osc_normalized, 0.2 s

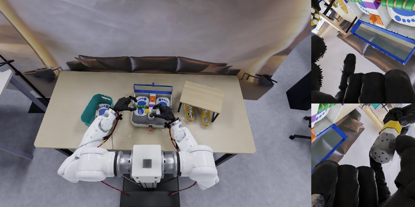R 409 -32 188, 3 100 4, -100 3 -3, 27, tips -43 -127 196, -22 -158 195, -42 -128 96, -29 -131 86, -8 -124 84. L 448 96 203, -5 -97 -25, 100 -6 3, 39, tips -23 127 202, -14 172 189, -28 134 93, -16 135 89, 2 128 78. Camera -147 -24 1279, 49 -2 -87, -2 -100 1

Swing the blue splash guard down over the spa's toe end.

[0.012, 0.008, -0.022, -0.167, -0.041, 0.057, 1.00, 0.000, 0.000, 0.000, 0.000, 0.000, 0.000, 0.000, 0.000, 0.000, 0.000, 0.000, 0.000, 0.000, 0.000, 0.000, 0.128, 0.096, 0.012, 0.184, -0.040, -0.018, 0.14, 0.000, 0.000, 0.000, 0.000, 0.000, 0.000, 0.000, 0.000, 0.000, 0.000, 0.000, 0.000, 0.000, 0.000, 0.000]
